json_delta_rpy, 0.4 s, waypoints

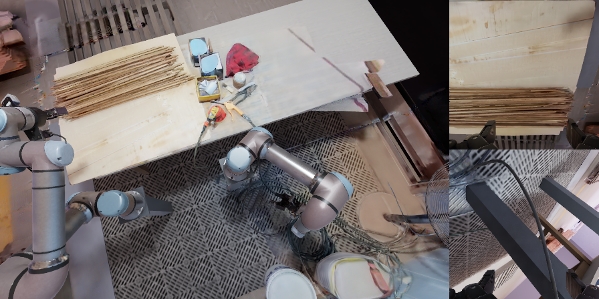R -223 -498 -272, 66 66 -36, -33 68 65, 88. L 374 357 431, 49 -3 -87, 1 100 -3, 87. Camera -219 -160 1247, 27 -9 -96, -34 -94 0

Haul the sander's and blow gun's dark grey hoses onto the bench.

{"right": {"position": {"x": 16.9, "y": 112.1, "z": -55.9}, "rotation": {"roll": -8.9, "pitch": -14.0, "yaw": 3.1}}}
